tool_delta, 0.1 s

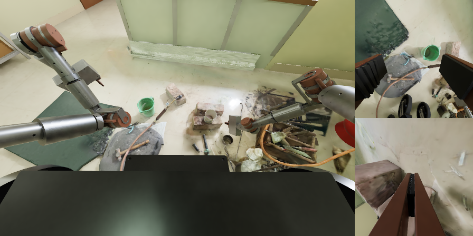R 420 866 425, -15 82 56, 6 57 -82, 0. L -440 465 437, 1 95 30, 78 -19 60, 72. Base. Camera 930, 0 88 48, 100 -1 0

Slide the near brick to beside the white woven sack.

R498499512 L500500500500500500500
